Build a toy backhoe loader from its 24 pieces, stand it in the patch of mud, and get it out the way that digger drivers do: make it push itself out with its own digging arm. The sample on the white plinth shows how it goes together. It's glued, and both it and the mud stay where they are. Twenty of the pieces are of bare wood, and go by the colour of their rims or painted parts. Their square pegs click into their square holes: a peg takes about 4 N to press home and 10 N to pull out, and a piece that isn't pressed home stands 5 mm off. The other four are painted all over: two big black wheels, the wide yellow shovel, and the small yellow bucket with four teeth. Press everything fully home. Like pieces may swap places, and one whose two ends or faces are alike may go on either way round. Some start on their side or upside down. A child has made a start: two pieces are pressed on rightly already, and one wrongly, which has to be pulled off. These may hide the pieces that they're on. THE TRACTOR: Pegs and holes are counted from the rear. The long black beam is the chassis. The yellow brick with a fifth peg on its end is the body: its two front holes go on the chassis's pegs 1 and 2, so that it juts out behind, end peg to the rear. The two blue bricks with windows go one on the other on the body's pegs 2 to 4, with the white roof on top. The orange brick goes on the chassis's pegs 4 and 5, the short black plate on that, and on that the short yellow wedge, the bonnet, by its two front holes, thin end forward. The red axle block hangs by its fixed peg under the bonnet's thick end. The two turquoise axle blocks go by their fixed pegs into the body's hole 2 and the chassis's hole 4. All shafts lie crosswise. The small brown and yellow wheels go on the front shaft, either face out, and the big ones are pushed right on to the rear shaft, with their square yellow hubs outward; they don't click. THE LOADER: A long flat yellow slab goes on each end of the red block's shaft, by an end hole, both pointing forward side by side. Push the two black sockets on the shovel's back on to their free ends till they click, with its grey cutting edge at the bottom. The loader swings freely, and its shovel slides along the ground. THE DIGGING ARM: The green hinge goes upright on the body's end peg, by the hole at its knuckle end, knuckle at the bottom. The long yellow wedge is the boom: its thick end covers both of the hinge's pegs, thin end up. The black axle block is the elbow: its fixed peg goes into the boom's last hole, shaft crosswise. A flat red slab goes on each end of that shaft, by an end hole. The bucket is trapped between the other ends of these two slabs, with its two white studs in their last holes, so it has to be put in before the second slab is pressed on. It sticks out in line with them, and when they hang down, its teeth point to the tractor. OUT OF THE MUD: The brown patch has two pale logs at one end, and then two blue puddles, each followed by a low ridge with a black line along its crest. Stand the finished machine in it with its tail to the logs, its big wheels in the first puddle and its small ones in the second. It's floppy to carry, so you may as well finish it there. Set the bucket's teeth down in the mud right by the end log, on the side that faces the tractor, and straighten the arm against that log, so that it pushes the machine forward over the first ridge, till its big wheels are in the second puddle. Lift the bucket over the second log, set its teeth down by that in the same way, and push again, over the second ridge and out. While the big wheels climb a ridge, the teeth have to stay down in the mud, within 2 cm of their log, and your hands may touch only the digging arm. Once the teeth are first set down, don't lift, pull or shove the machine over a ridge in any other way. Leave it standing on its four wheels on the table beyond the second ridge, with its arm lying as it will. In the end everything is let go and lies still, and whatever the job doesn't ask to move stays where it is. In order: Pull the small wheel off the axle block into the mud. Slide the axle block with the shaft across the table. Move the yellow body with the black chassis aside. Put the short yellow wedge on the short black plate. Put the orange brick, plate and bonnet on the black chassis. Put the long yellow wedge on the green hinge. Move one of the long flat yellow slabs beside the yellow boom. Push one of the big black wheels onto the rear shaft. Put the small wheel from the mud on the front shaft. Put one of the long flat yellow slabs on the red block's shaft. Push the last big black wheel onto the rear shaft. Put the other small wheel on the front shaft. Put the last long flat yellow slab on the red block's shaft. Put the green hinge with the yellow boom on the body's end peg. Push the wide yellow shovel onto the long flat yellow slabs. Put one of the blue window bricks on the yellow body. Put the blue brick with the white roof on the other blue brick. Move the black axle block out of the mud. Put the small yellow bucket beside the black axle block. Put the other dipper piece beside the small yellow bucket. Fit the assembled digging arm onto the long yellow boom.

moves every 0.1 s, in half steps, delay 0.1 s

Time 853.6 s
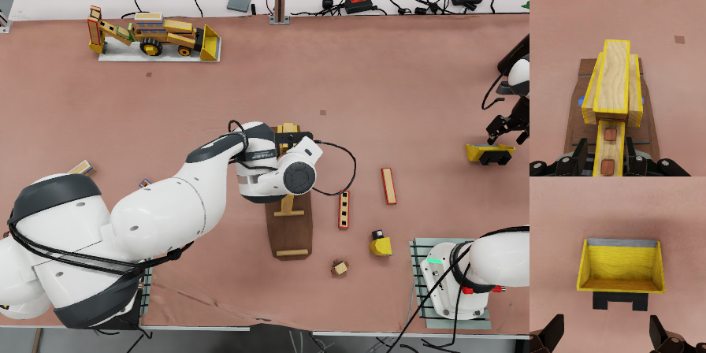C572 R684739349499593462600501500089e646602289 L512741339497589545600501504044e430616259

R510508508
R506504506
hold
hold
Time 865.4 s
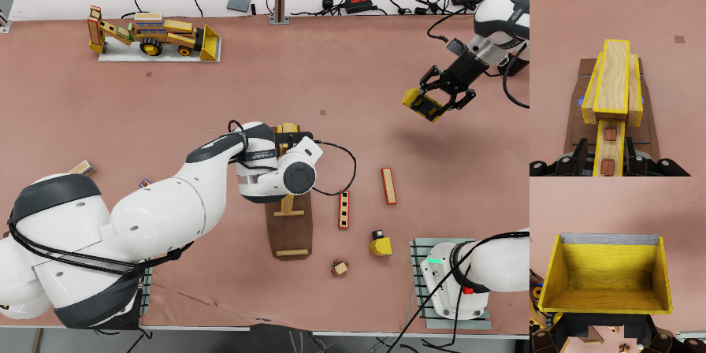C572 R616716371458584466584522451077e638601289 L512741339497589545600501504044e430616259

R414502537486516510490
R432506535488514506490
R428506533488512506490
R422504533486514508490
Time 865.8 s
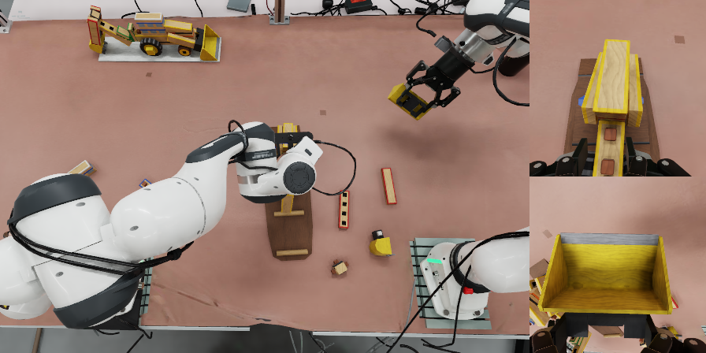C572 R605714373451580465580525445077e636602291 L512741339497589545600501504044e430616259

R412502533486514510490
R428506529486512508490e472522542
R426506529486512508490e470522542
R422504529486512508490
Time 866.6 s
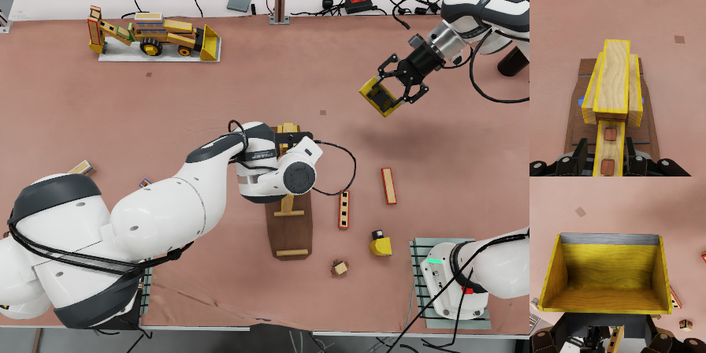C572 R580709376439571464571528435077e631604295 L512741339497589545600501504044e430616259

R412502523482512510490
R428508523484510508490
R424508521484510508490
R418506521482510510490
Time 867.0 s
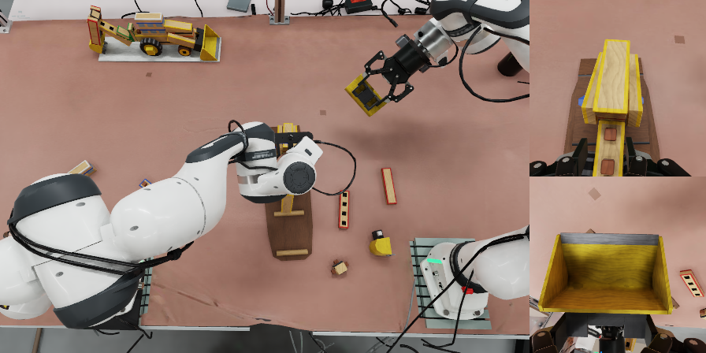C572 R568706376433565463566529431077e629605297 L512741339497589545600501504044e430616259

R408502521482512512490
R426506521484510508490
R424506519482508508490
R418504519480510510490
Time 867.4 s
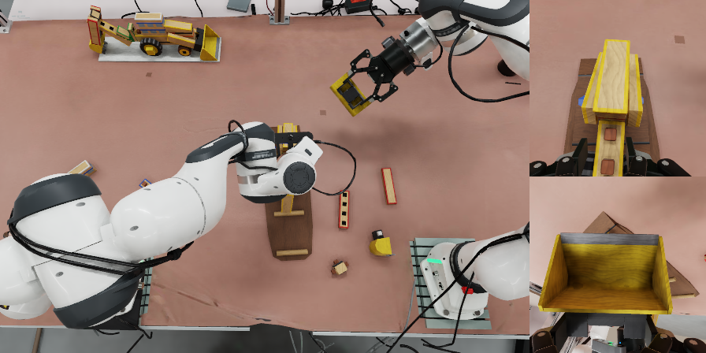C572 R557704376428559463562529427077e627606298 L512741339497589545600501504044e430616259

R408502517480510512490
R424508517482508508490
R422508515480508508490
R416504515480508510490
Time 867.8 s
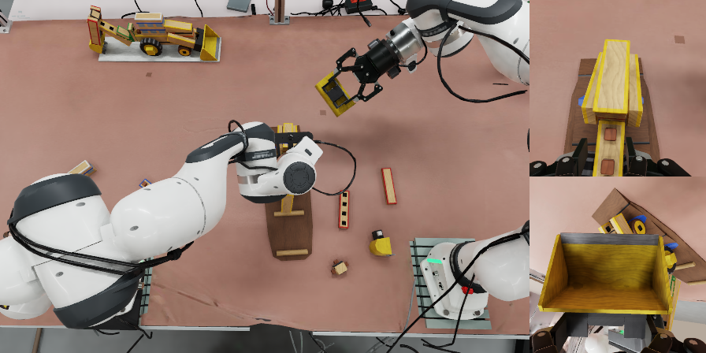C572 R545701375423551461557528423077e624608300 L512741339497589545600501504044e430616259

R408500515478510514490
R424504515480508510490
R422506513478506510490
R418502511478506512490
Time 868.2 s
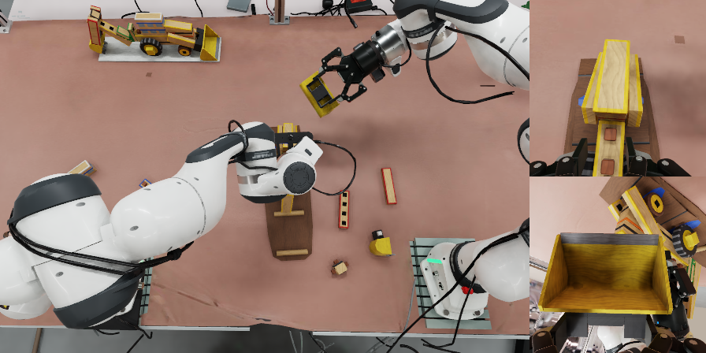C572 R533698374419543460553526419077e621610302 L512741339497589545600501504044e430616259

R408498509476508514490
R424506511478506510490
R420506509476506510490
R416504509476506512490
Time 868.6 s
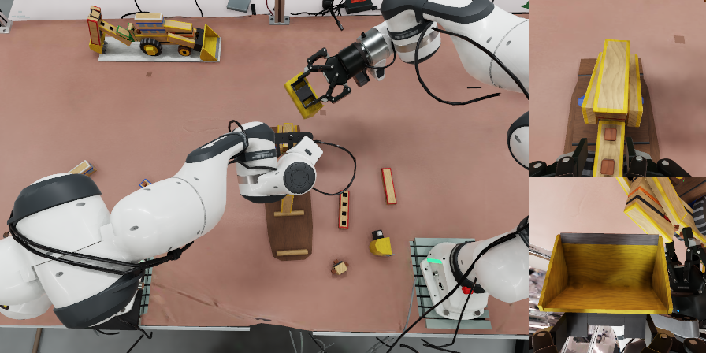C572 R523695372416535459550523416077e619611303 L512741339497589545600501504044e430616259

R406500507472506516490
R424506509476504512490
R420510507474504514490
R416508505472504516490
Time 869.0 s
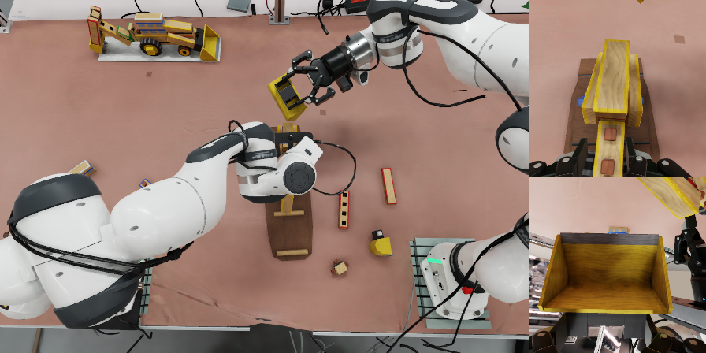C572 R510691370413524458547518413077e615614306 L512741339497589545600501504044e430616259

R406506503470504518490
R422512505474504514490
R420524505472504514490
R416534503470504516490
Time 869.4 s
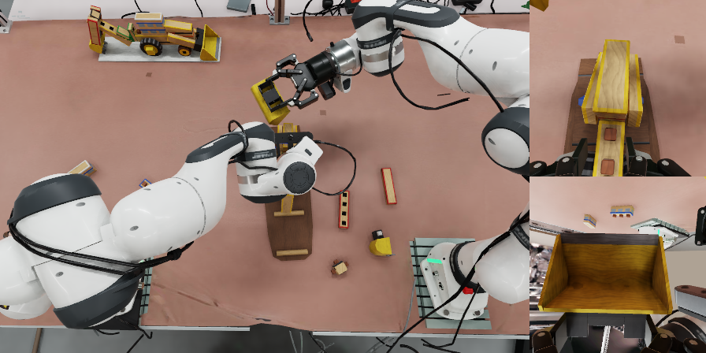C572 R498689367411512457544513411077e612618309 L512741339497589545600501504044e430616259

R420538505470502516490
R436558507476502512490
R454576516480502508490
R472574522486502506490
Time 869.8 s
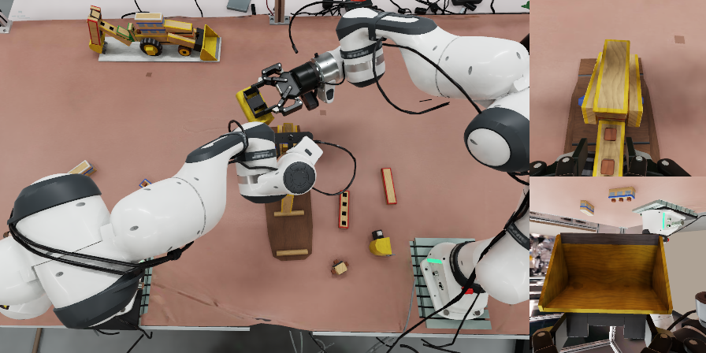C572 R488692364410502457543507410077e608623312 L512741339497589545600501504044e430616259

R484568524490502504490
R488552524492502504490
R490542522494502504490
R492532520496502504490 L500484500
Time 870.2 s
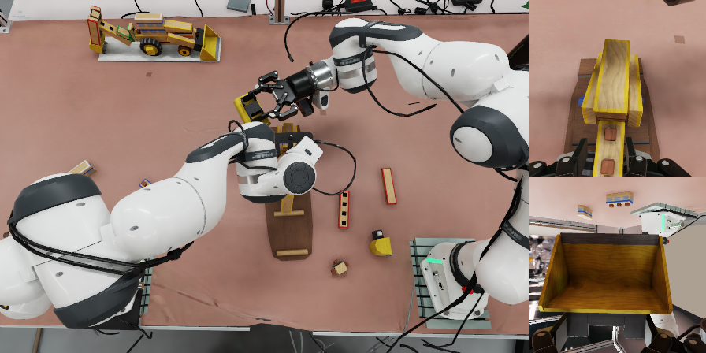C572 R486699364410501456544504410077e605628316 L512741339497589545600501504044e430616259

R494526520496504504490 L500466500
R494524518496504504490 L498438502
R494524518496504504490 L494412502498498502500
R494524518496502504490 L490416500
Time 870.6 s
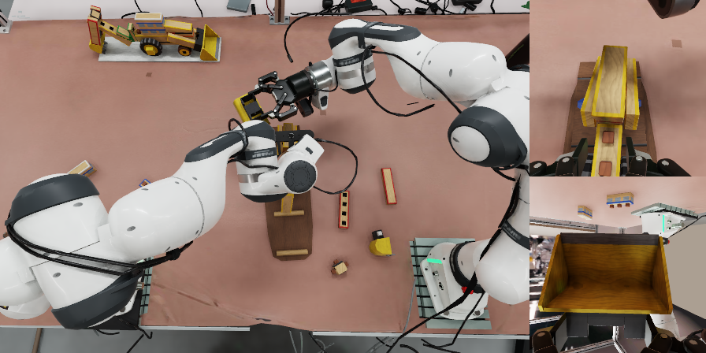C572 R486700365410500457543504410077e605629316 L513738340498589546600500505044e429615259

R494524516496502504490 L484408504496496502517
R496522516 L478404512494494502517
R496516512 L474400518494492502517
R498506508 L478416514494494502500
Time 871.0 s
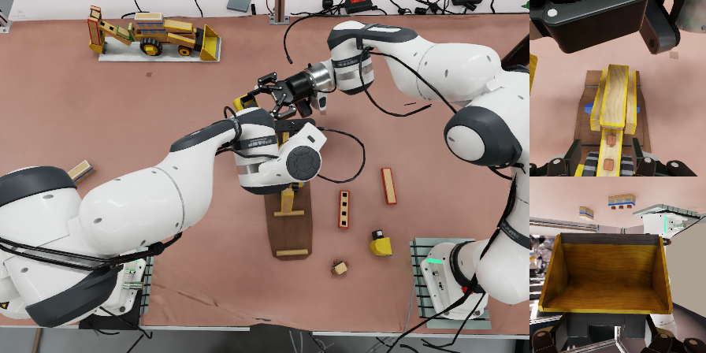C572 R486702366410500457543503410077e605631317 L512727341497590544600500507057e424611260

R500498504 L478416516494494502500
R502492500 L476414520492492502500
R502492498 L476406526492490502500
R502494496 L480420522492492500500
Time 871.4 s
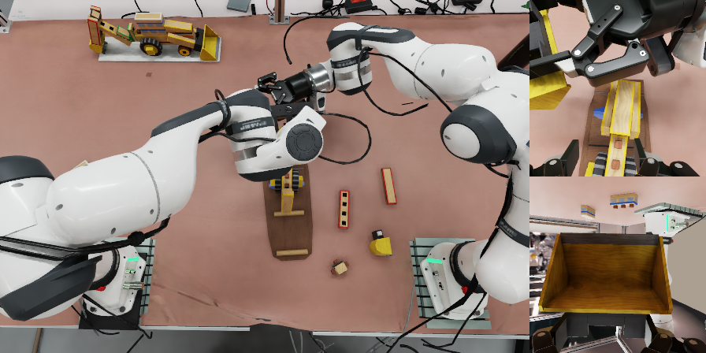C572 R485703367410497457542503410077e605634319 L509714343494591540599501512061e417606263

R502498494 L480418522490490500500
R502498494 L478416520488490500500
R504500494 L478408522488488500500
R504500496 L482424518490490498500
